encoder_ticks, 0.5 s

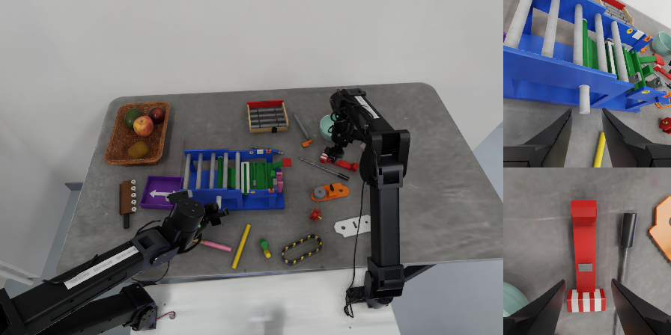R joints -1 136 121 -76 0 124, 456 -308 44, -6 -5 -100, -82 57 2, 48. L joints -49 56 30 -12 -18 -47, 241 116 136, 72 -33 -61, -6 -90 42, 29. Camera -134 23 865, 57 -4 -82, -8 -100 -1
2035,3601,3430,1188,2045,3464,48,1492,2687,2387,1909,1847,1515,29

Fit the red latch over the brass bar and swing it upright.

2034,3600,3382,1243,2044,3455,48,1492,2687,2387,1909,1847,1515,28
